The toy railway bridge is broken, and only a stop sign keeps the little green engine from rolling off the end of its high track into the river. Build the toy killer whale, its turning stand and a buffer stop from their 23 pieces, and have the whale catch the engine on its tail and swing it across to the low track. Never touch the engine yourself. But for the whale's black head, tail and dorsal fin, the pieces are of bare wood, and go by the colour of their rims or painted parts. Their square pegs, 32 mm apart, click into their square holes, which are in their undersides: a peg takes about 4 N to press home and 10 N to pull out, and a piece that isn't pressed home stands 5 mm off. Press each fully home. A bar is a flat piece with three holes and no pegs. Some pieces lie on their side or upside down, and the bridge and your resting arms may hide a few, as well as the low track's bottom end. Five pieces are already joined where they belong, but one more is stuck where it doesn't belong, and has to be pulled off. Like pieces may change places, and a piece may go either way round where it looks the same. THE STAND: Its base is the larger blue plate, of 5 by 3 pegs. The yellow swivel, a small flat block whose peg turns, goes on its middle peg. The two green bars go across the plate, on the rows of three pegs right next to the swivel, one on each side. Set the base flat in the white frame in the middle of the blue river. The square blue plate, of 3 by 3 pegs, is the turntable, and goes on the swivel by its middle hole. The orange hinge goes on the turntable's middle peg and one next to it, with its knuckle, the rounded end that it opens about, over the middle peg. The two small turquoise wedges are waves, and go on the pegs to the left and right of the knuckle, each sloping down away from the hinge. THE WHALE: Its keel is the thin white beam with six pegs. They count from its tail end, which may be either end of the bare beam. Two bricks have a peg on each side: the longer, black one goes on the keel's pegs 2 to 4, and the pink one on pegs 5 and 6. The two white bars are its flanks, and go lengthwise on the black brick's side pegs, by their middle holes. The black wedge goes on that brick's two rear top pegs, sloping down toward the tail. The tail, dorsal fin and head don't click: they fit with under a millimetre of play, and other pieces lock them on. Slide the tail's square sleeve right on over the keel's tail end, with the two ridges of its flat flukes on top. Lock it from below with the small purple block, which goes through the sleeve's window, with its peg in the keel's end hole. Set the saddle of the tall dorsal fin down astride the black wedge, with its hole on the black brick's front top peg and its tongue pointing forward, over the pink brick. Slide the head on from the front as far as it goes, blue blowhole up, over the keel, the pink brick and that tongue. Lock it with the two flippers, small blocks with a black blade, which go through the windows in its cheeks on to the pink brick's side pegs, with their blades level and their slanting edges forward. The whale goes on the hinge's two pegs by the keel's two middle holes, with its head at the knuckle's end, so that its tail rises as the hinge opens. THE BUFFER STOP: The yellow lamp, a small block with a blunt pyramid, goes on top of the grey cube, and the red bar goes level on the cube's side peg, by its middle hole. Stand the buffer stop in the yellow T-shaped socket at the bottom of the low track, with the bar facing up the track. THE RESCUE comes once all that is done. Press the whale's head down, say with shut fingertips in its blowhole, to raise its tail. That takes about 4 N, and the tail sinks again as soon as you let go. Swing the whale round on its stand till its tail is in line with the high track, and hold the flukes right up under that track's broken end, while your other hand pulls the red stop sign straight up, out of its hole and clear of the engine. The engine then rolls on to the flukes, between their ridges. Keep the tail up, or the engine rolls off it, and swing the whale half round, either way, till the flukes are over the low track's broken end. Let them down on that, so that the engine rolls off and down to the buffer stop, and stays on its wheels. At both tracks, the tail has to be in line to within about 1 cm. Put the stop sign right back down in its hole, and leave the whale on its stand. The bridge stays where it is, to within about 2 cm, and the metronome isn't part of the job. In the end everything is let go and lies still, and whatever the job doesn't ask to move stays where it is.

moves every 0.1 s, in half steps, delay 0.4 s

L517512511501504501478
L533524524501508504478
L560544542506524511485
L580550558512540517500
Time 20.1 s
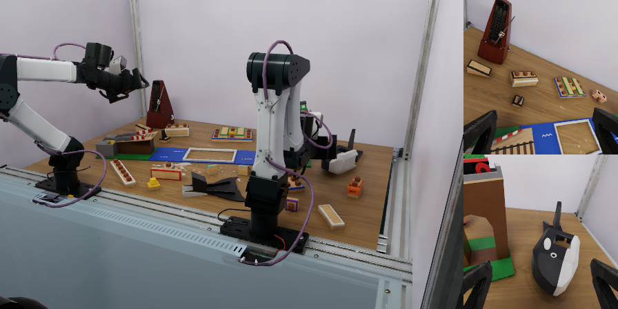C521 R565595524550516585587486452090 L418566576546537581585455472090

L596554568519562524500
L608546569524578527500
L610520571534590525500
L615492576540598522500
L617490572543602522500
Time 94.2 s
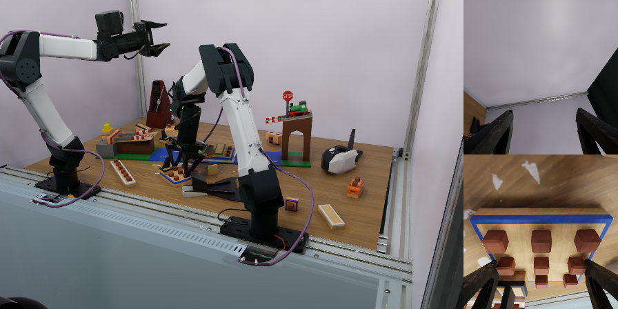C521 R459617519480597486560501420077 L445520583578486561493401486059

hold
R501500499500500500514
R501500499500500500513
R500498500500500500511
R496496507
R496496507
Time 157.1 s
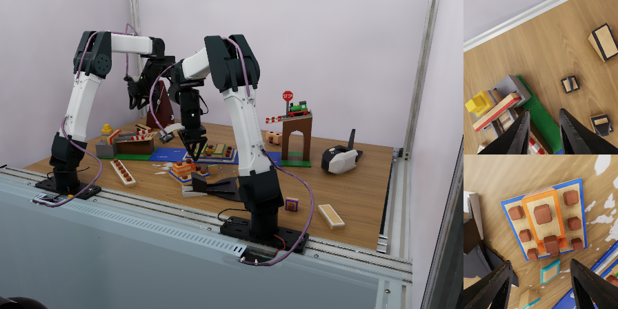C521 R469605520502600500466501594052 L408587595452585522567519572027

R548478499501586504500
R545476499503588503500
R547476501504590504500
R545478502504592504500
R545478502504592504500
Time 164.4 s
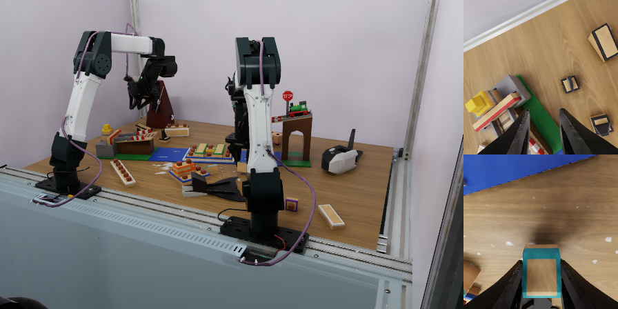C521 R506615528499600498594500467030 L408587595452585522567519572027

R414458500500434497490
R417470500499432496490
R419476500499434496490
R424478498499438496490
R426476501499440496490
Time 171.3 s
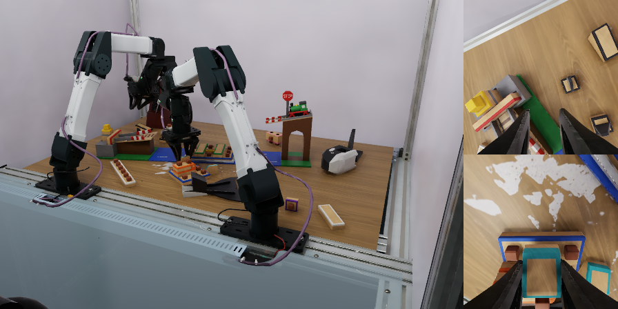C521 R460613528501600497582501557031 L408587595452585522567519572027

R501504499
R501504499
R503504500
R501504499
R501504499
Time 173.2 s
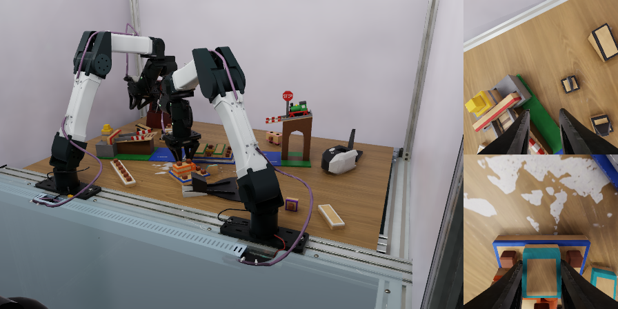C521 R460615527501600497582501557031 L408587595452585522567519572027

R499500501500500500490
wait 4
R501500501500502500514
hold
hold
R500500500500500500491
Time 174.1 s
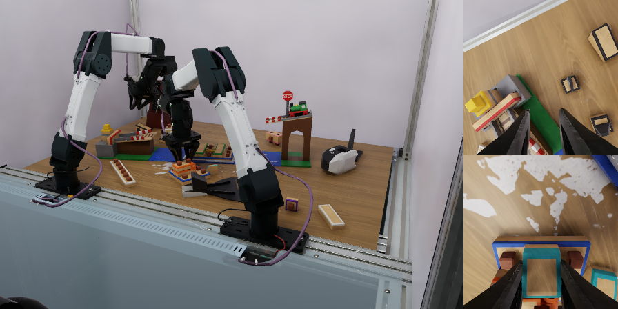C521 R460616528501600497582501557031 L408587595452585522567519572027

R500500500500500500491
R499498501500500500494
hold
hold
hold
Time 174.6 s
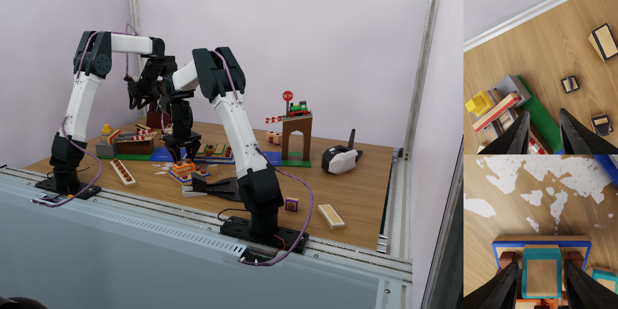C521 R460616527501600497582501557041 L408587595452585522567519572027

R499480501
R499466501
R499448504
R499436504
R513426498504504501500 L517504486499502499511
R527420490504506501500 L534508471497502497511
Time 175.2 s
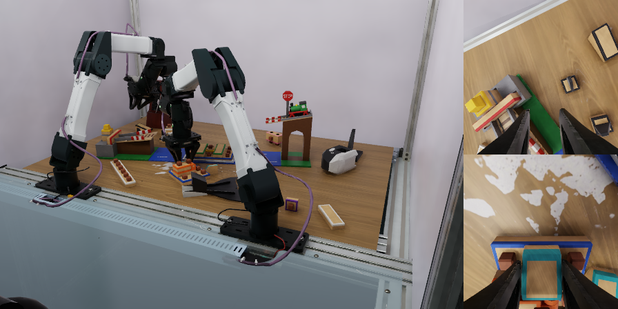C521 R461616527502600496582501557035 L408587595452585522567519572027

R555412478506512503500 L560512447493504493507
R576394476511516506500 L581518425489506489500
R601384468518524507500 L602524401480510480500
R617388458521530507500 L610526387471510475500
R628396452521538507500 L617524377466512466500
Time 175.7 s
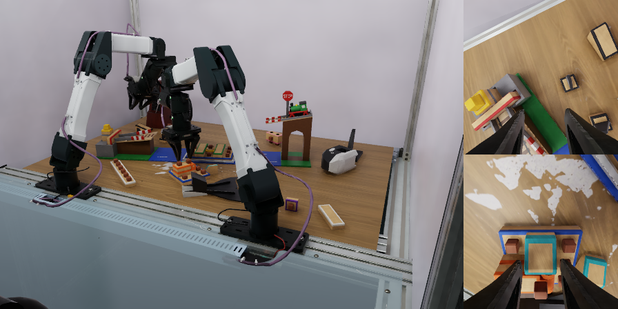C521 R461610527502600496582501557035 L409587594452585523567519572037

R634402452524542507500 L620522371461512462500
R638406453526546505500 L623522368458514459500
R639408452527546507500 L627520367454516458500
R638410450526546505500 L630520367453518457500
R638414447524544504500 L636522370454518455500
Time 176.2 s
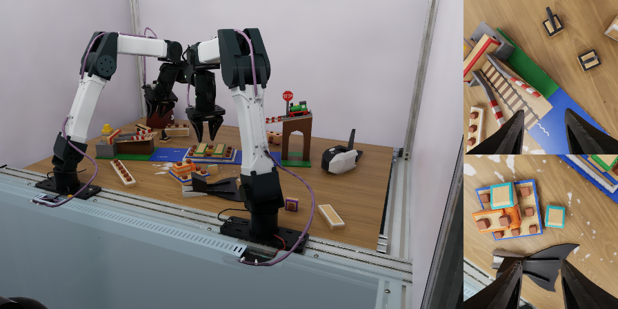C521 R481591521498600504591500542035 L431591578465592518577517561038

R627420448520538503500 L641522375457518455500
R615428448516530504500 L646526379458518457500
R597438452511520503500 L640526388463514461500
R583438461513512504500 L633526398467510465500
R563438470513504501500 L612528414473506471500
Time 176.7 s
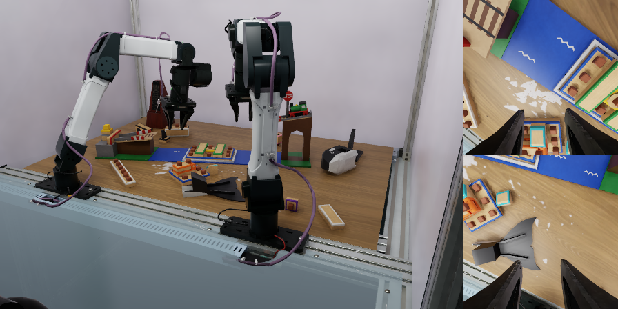C521 R506575514497598520599500514035 L451595557485599501587513547038

R551440474513498501500 L598532425477504475500
R525454483511492500500 L571540444483500483500
R507468490508490500500 L552546458487498487500
R493480496508490500500 L534536474489496492500
R492482500508492500500 L520528483490494496500
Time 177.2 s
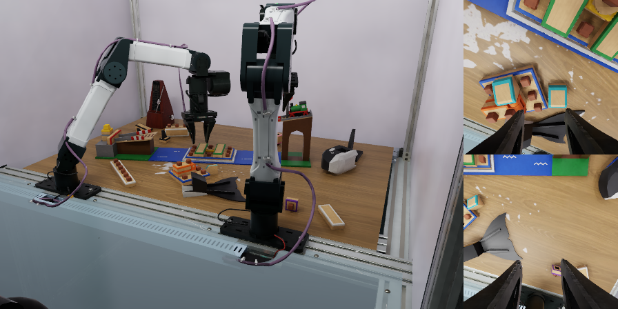C521 R530565506501597526600502491035 L475601536503598483594503533038

R494480503508494500500 L514516489491496497500
R494480503510494498500 L511512489491496497500
R496482501510496498500 L507512487491496497500
R497486500507498498500 L507512487491496497500
R499490501 L504510487492498500500
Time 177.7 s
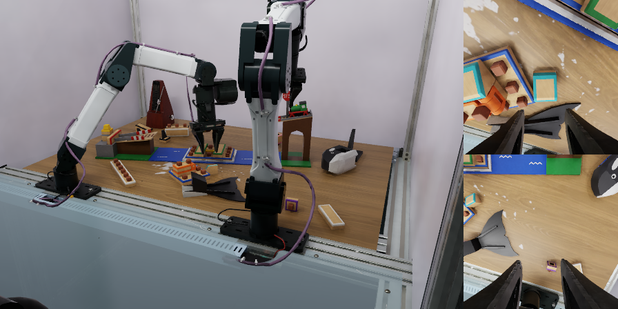C521 R533562504500597526600502492035 L481606531508598479595499532038

R500496503 L503506491
R501500504 L504502496
R501502504
R501502504 L503494500
R501502504 L503494503
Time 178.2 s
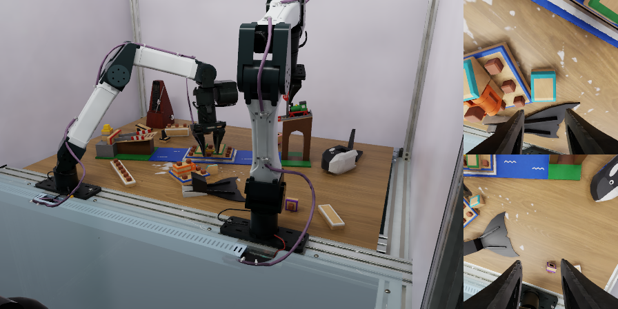C521 R532560504500596530600502494035 L482607530509597477594500534038

R501502504 L503494503
R501502504 L504494504
R501502504 L504494501
L503494503
hold
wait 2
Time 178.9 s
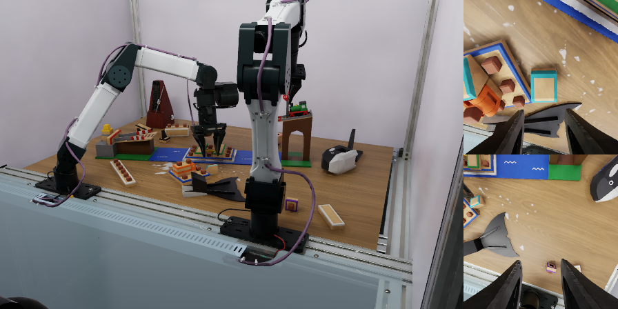C521 R532560504500596530600502494035 L482608529509596475594500534038

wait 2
L499512499
L499522496
L498534493501502501500
L497542492
L496540493
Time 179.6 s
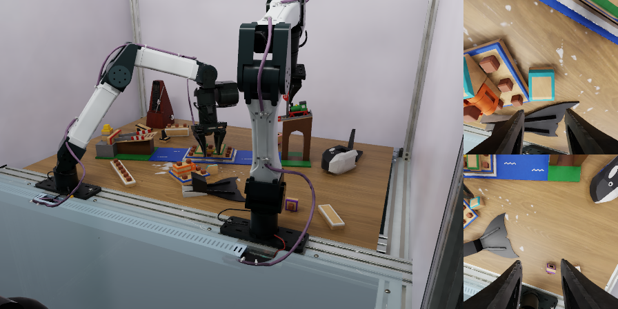C521 R532560504500595530600502494035 L483607529509596475594499534038

L497538492
L496540493
L494542492
L493538493
L493538493
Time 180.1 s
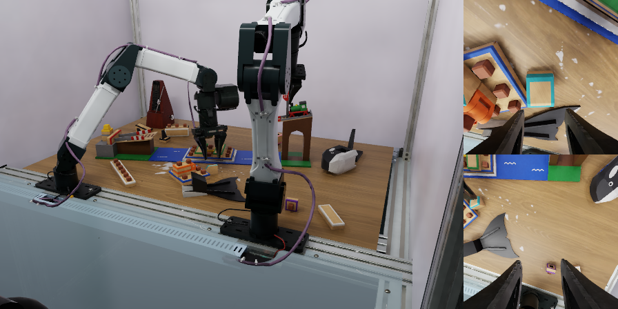C521 R532560504500595530600502494035 L483610529510596476594498533038

L491536492
L490534493500498506500
L489530494500498506500
L489524497500498506500
L489524497500498506500
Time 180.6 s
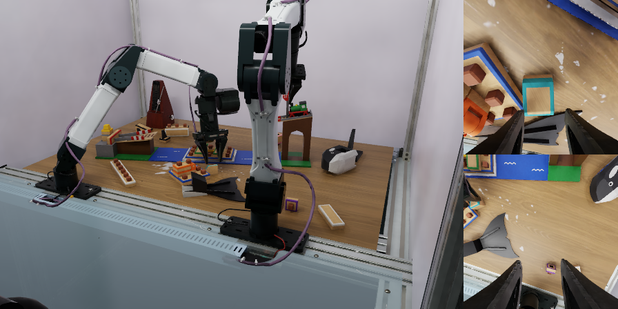C521 R532560504500595530600502494035 L484613528511596476594498533038

L490524496
L490524496500498506500
L489524497
L490522496
L490522496
L490522496500500506500
L490522496500500506500
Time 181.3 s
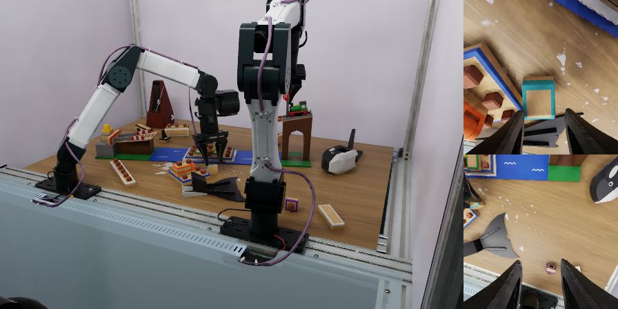C521 R532560504500595530600502494035 L484614528511596476594498534038

L490522496500500506500
L490522496500500506500
L490522496500502506500
L490522496500502506500
L490522496500502506500
L490522496500502506500
L490522496500502506500
L490510499
L489498500
L487488504500502506500
L486476506
L487466510
L490456510
L490448513
L487446513
L485460513500502503507
L483470512499502504507
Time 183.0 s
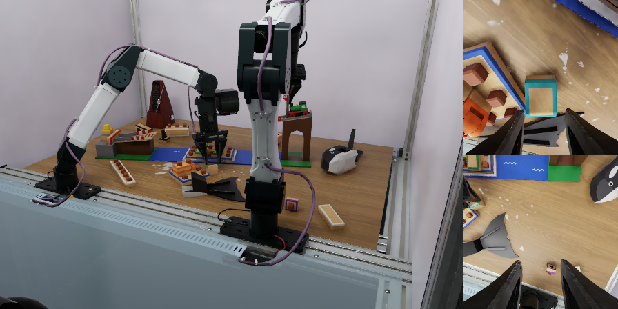C521 R532560504500595530600502494035 L484613528510597476594498534038

L485480510500502503505
L489480509
L492480509
L492480509
L494482509
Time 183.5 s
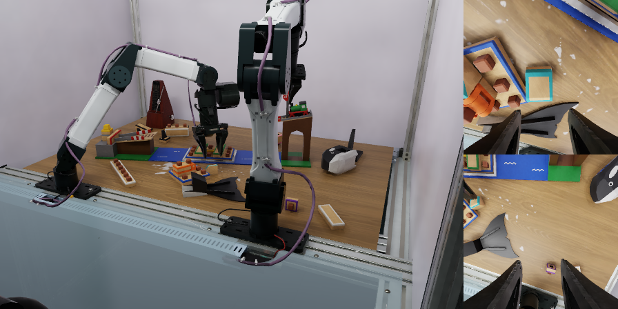C521 R532560504500595530600502494035 L483608529510597476594499534044

L496484507
L497490503
L499492499
L501494499
L501494499
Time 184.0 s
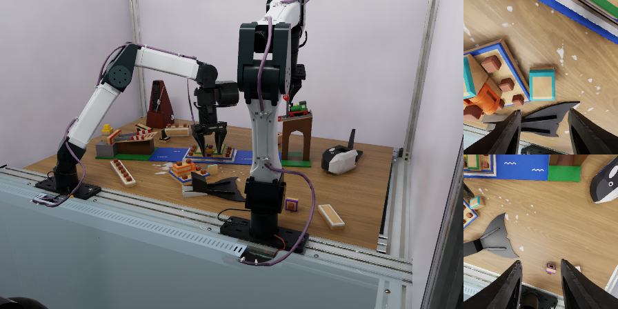C521 R532560504500595530600502494035 L482607529509597476594500533044

L501494499
L503494500
L503494500
L503494500
L503494500
L503496500
L503494500
L501496499
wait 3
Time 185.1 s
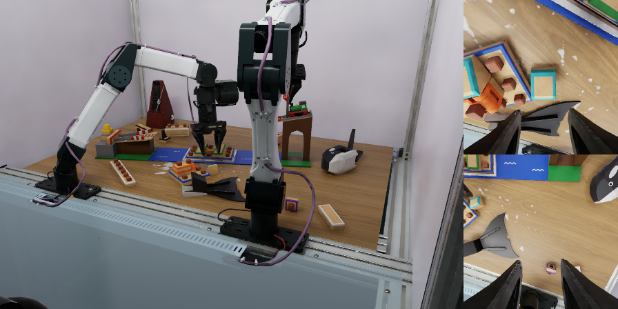C521 R532560504500595530600502494035 L482606530508597476594500533044

L501504499
L500504500
L501510499500500500494
L503516497500500500494
L503518497
L500518497
L497516497
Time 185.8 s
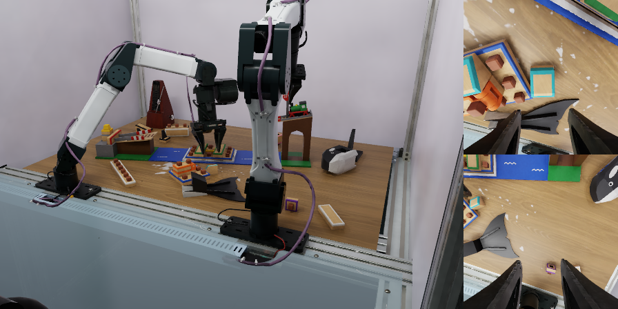C521 R532560504500595530600502494035 L482605530509597476594499533043

L496514499
L496514499
L496512499
L499508499
L499506499
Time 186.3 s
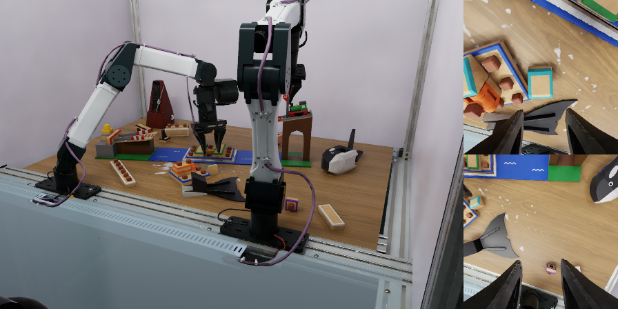C521 R532560504500595530600502494035 L483606530510597476594498533039

L499506499
L499504499
L500504500
hold
hold
L501514496
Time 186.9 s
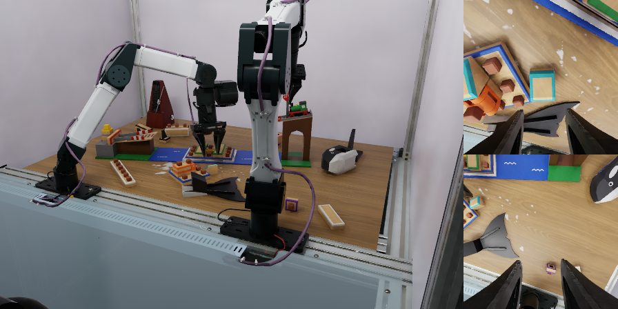C521 R532560504500595530600502494035 L482607530509597476594499533039

L503524494
L504536490
L504538490
L508534491
L508530494
L507528496
L504532496
L503530494
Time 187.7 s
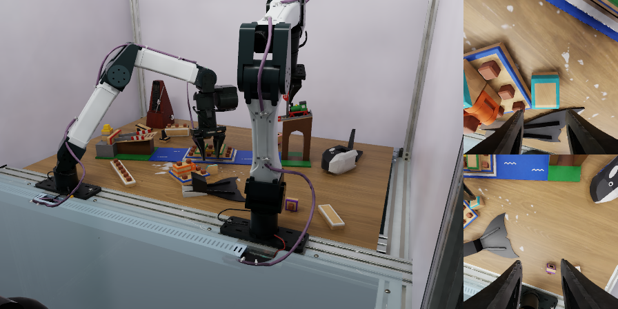C521 R532560504500595530600502494035 L482611528509597476594500534039

L503530494
L503530494
L501528496
L501524496
L500522497
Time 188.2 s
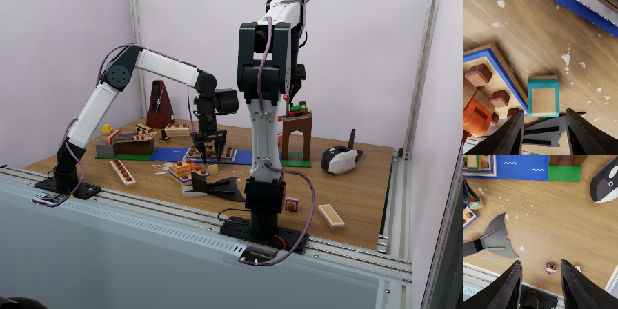C521 R532560504500595530600502494035 L483614528510597476594498534039

L500522497
L497522497
L497522497
L497520497
L497514497
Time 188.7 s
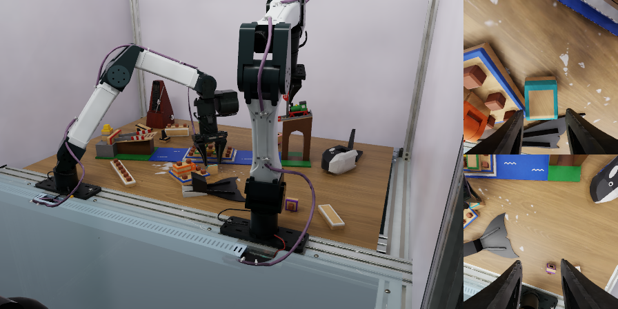C521 R532560504500595530600502494035 L483614527511597477594497534039

L499506499
hold
hold
hold
L500498500500500500480
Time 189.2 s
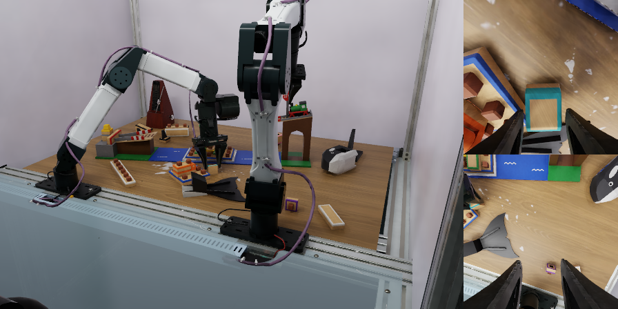C521 R532560504500595530600502494035 L483617527509597476594500534039

L500498500500500500480
L500498500500500500487
L500498500500500500489
L500498500500500500489
L500498500500500500489
L500478500
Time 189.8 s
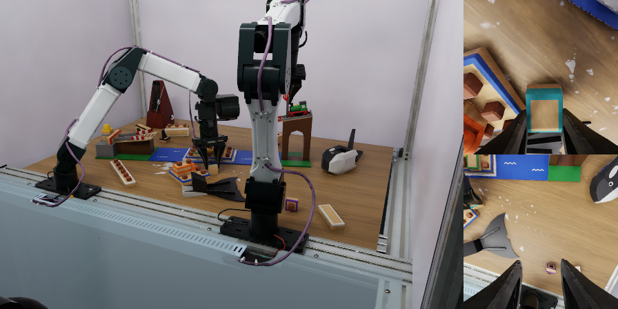C521 R532560504500595530600502494035 L483618527509597476594500533030

L500460500
L508438497500502494490
L514416494500504492490
L527400484500510480490
L535386473498516473490
L545364454497524460490
L553338443495530448490
L554312430495538436490
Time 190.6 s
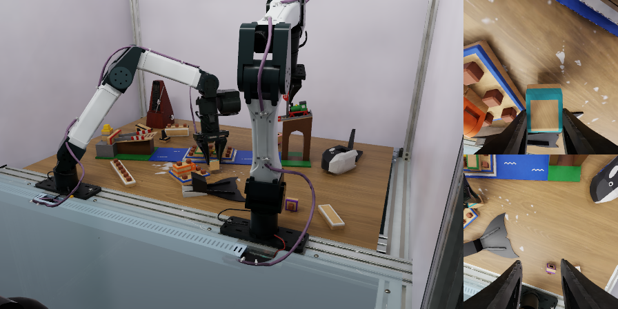C521 R532560504500595530600502494035 L485613527510597477594498533030

L554294422493542429490
L544290415493548427490
L536290409495550425490
L519294404496554427490
L510292401499556424490
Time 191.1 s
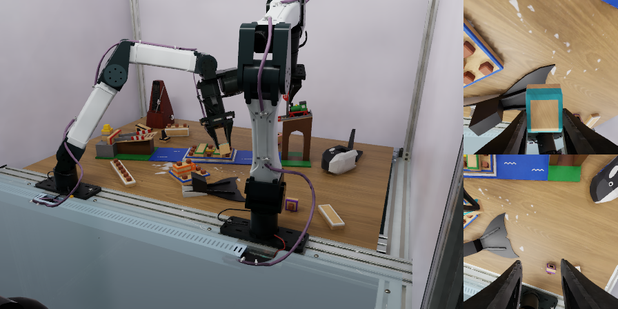C521 R532560504500595530600502494035 L493595520526593474596479521030

L497288400500560419490
L485286398502562418490
L470284396505564415490
L459284396507566412490
L439292393512570408490
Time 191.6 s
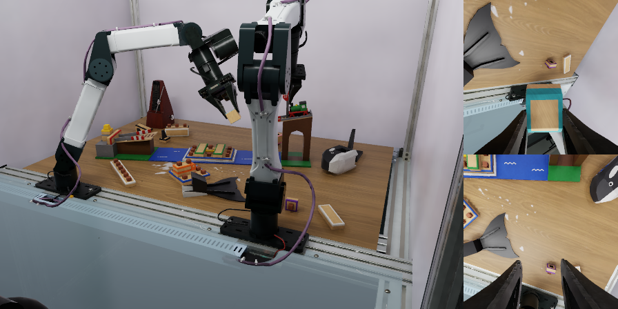C521 R532560504500595530600502494035 L499566504548579462585447497030

L425298393516572406490
L414316399520574405490
L410328404526576402490
L414372419534574408490
L421408432543572410490
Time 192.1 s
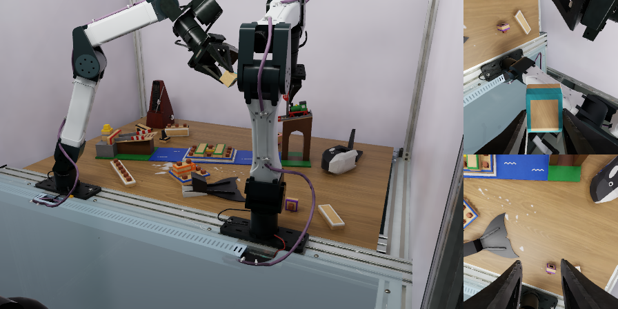C521 R532560504500595530600502494035 L495537487558559444552420470030

L446480458558566426490
L470532479570560437490
L493584510577552452490
L516624532582542468490
L526658553583536486490
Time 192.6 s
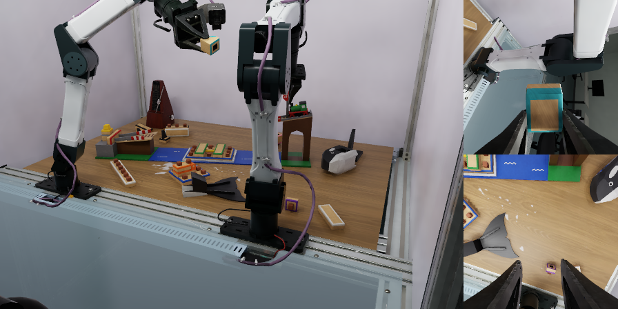C521 R532560504500595530600502494035 L484519472555545430497417445030

L529676565585534499490
L518674576584536506490
L507666585582538510490
L488658595581542517490
L481652605578544523490
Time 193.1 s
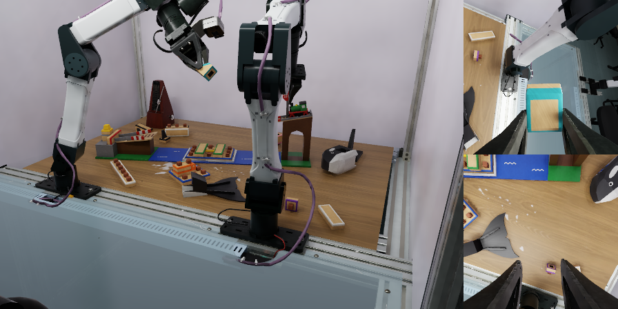C521 R532560504500595530600502494035 L483537473545565439466449421030

L469646615577550530490
L459644622577552536490
L449630624573556540490
L445616622568558542490
L449596612560554539490
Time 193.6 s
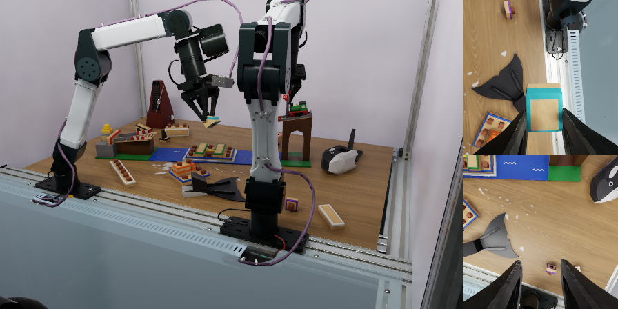C521 R532560504500595530600502494035 L483569487523592469452483414030

L453584605553552538490
L467578582540540528490
L481576562529532519490
L493570541517520508490
L503560528510512501490
